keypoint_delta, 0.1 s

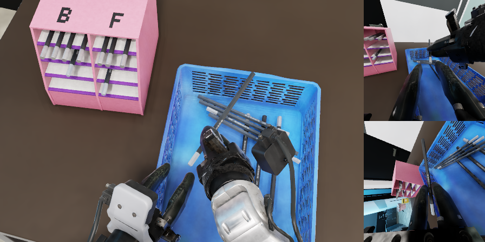R 44 585 272, -14 53 84, 60 72 -36, 7. L -10 584 213, 51 15 85, 86 -16 -49, 24. Camera 730, 0 89 45, 100 0 0

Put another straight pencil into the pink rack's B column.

R499493501503501499494492504 L504499493508499494502503500
